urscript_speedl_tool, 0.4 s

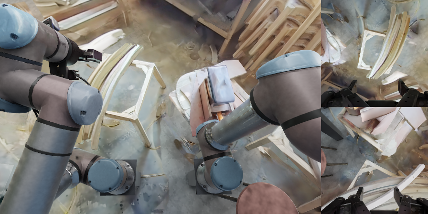R 760 656 286, 1 100 5, 38 -5 92, 68. L -268 492 399, 2 88 47, -100 1 2, 87. Camera 1018, -1 91 41, 100 1 0

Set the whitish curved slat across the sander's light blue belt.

speedl(in_tool([-0.248, 0.063, 0.083, 0.14, 0.03, 0.96]), a=5) # right
rq_move(58) # right
speedl(in_tool([0.000, 0.000, 0.000, 0.00, 0.00, 0.00]), a=5) # left
rq_move(2) # left
